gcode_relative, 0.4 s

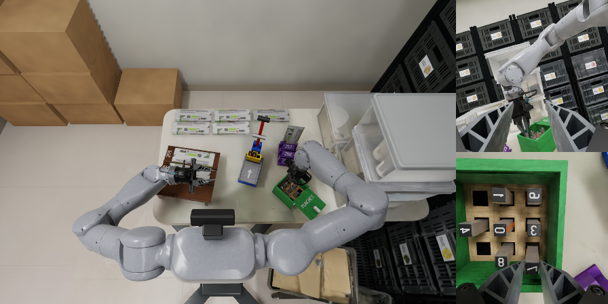R 377 -353 85, 1 5 -100, 74 67 4, 14. L 311 19 271, -8 -97 22, -96 3 -26, 33. Camera -91 -32 1212, 48 -1 -88, -1 -100 1

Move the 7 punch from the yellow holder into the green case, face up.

T1 G91 G1 X1.0 Y0.3 Z-9.2 A0.0 B0.0 C0.0 S0.0
T2 G91 G1 X0.0 Y0.0 Z0.0 A0.0 B0.0 C0.0 S33.8
